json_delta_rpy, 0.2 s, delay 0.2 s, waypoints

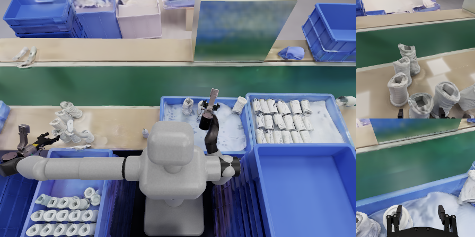R 466 -247 184, 80 -29 -53, -34 -94 1, 69. L 268 725 145, 79 -22 -57, -25 -97 3, 70. Camera -199 -11 1237, 47 -2 -88, -2 -100 1

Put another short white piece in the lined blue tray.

{"right": {"position": {"x": -0.8, "y": 0.2, "z": 0.6}, "rotation": {"roll": -0.6, "pitch": -0.5, "yaw": 0.4}, "grip": 1.00}, "left": {"position": {"x": 9.9, "y": -10.5, "z": -20.2}, "rotation": {"roll": 0.0, "pitch": 0.1, "yaw": 0.0}, "grip": 1.00}}
